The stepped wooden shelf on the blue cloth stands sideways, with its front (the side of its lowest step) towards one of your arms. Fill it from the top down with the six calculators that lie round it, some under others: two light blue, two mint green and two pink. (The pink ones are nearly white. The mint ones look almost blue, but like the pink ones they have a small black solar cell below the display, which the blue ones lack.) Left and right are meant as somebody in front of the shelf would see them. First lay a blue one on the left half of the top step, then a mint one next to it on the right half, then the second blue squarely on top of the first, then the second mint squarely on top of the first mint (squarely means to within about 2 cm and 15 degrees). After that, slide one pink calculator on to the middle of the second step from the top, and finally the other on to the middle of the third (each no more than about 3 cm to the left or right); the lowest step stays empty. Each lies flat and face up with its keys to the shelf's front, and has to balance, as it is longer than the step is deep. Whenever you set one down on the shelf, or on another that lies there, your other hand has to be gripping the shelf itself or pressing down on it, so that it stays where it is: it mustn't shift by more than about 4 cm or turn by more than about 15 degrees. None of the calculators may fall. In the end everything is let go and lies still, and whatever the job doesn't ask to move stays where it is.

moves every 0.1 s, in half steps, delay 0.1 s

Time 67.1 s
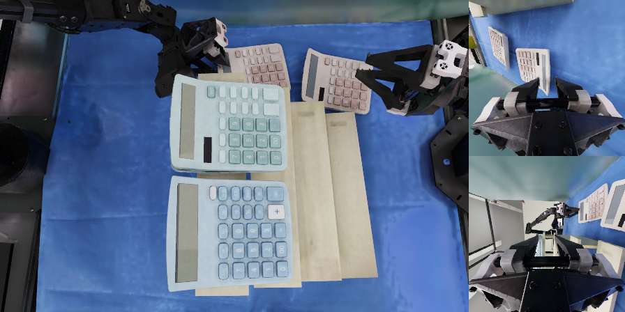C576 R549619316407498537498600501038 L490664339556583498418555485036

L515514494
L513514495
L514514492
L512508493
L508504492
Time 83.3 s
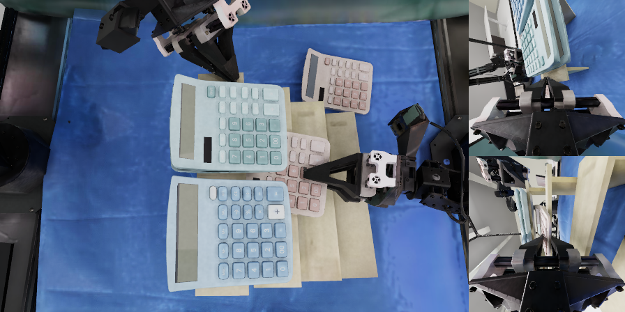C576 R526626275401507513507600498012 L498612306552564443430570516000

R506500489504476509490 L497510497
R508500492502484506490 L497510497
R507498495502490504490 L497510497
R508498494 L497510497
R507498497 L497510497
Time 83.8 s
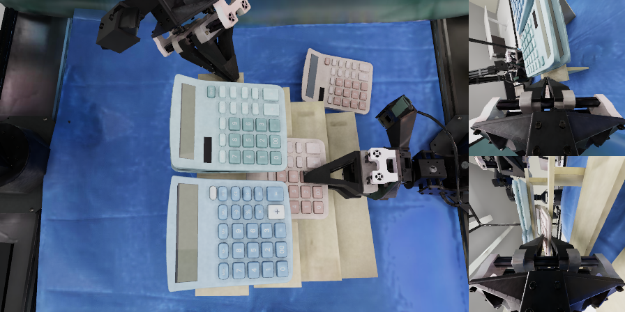C576 R526626274400503501503600500012 L498612306552564443430570516000

R507498497 L497512497
R508498499 L497510497
R506500498 L497510497
R504498498 L497510497
L497512497
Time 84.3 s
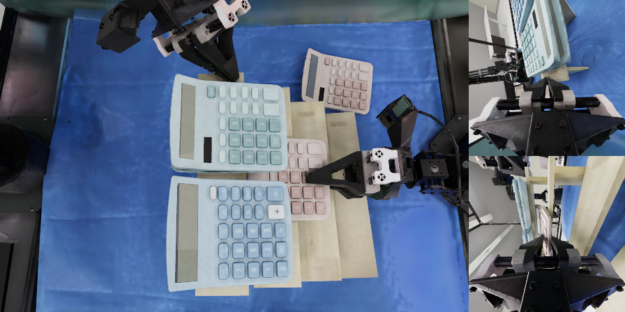C576 R527626273400502500502600500012 L498612306552564443430570516000

L497510497
L497510497
L497510497
L497510497
R500496500501500502519 L497510497
R502500499500500500519 L497510497
R503498501500502500515 L497510497
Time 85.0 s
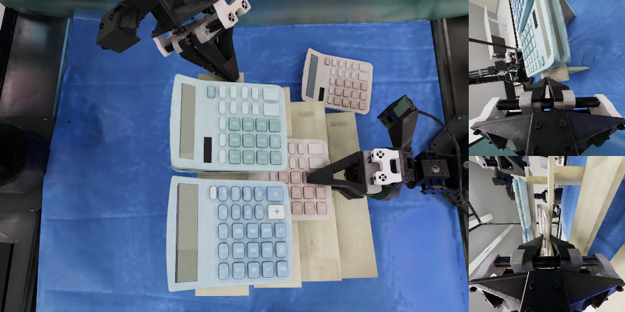C576 R527626273400502499502600500022 L498612306552564443430570516000

L497510497
L497510497
L497510497
R520498501 L495510498
R539500501 L497512497
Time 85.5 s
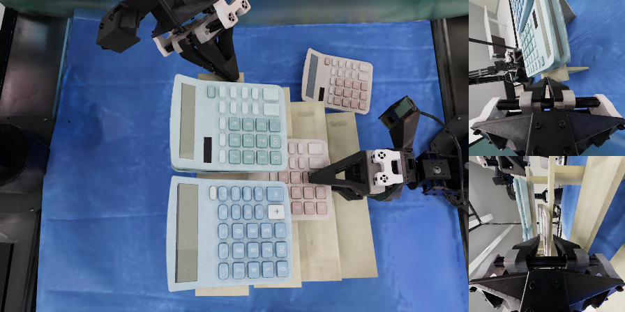C576 R528626273400502500502600500031 L498612306552564443430570516000

R562498505500502500508 L497510497
R575498508501502502508 L497510497
R555500508 L497512497
R533506532500514500500 L497512497
R521514556500524500500 L497510497
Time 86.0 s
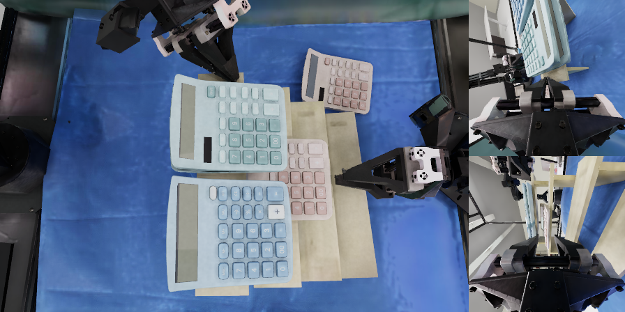C576 R540625275400501502501600500038 L498612306552564443430570516000

R520518570501530502500 L502494510499500503500
R520520576501534502500 L510478524502498504500
R518518570500530500500 L528500541505494502536
R518516560500526500500 L544524549508490499536
R519516553499524498500 L553546554509488501526
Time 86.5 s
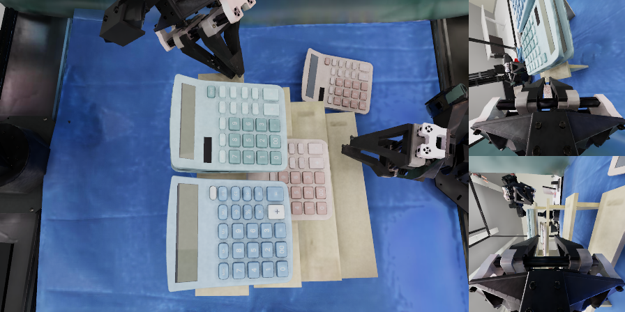C576 R544627288402499522499600500038 L501611309551565444430569516019

R514514535499516498500 L537548543508490503508
R514512535499516498500 L538540539508492499500
R516514543500520500500 L544542538508492499500
R518514549498522501500 L548554543508490499500
R514512535499516498500 L538538534506492498500
